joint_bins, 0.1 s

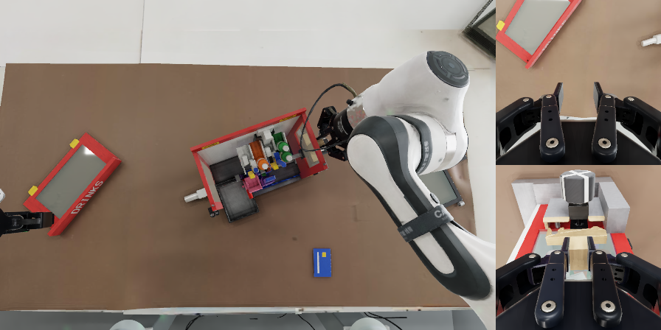R joints 4 17 10 -90 14 105 83, 607 -181 207, -8 25 -96, -95 -32 0, 21. L joints -13 -26 8 -117 4 93 -6, 421 419 341, 0 1 -100, 6 -100 0, 41. Camera 451 20 890, 14 -2 -99, 0 -100 2

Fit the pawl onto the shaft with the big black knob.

128 128 128 128 128 128 128 0 128 128 128 128 128 128 128 119
